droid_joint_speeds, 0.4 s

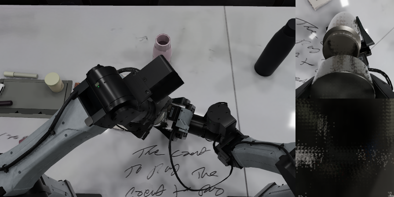R joints 38 88 23 53 -29 -27, 253 11 142, 38 91 -19, 89 -30 35, 80. L joints -57 91 112 -90 -6 -107, 188 35 310, 28 -24 -93, 73 -57 37, 59. Camera -47 33 900, 42 2 -91, 2 -100 -1

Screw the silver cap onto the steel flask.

[0.00, -0.01, 0.00, 0.00, 0.00, 0.00, 0.60, 0.06, -0.02, -0.02, 0.05, 0.03, 0.08, 0.45]
